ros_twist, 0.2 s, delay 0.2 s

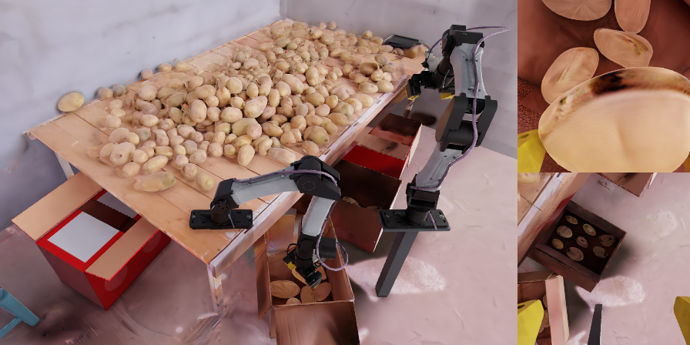R 269 -360 750, 44 -2 -90, -1 -100 2, 94. L -40 36 194, 0 -1 -100, -78 -63 1, 88. Camera -747 198 1325, 75 -1 -66, -1 -100 0

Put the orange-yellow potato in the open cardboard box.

right_twist: {linear: {x: 0.000, y: 0.000, z: 0.000}, angular: {x: 0.00, y: 0.00, z: 0.00}}
right_gripper: {position: 0.094}
left_twist: {linear: {x: -0.001, y: 0.000, z: -0.002}, angular: {x: 0.00, y: 0.00, z: 0.00}}
left_gripper: {position: 0.046}
